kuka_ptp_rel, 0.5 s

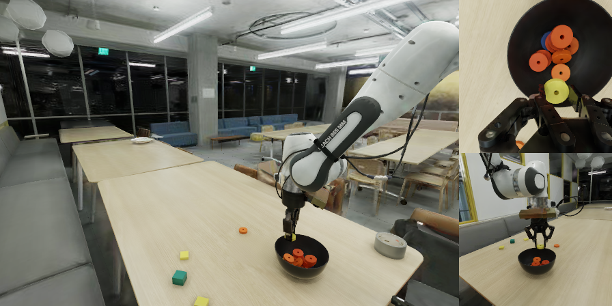R joints -10 14 5 -133 -3 148 -18, 523 -39 102, 0 -1 -100, -27 96 -1, 35. Camera 200 578 550, 69 -69 -24, -71 -71 1

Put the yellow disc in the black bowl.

PTP_REL {A1 -0.71, A2 -0.22, A3 -0.51, A4 -1.76, A5 0.22, A6 1.56, A7 -1.39}
GRIP(0.0)
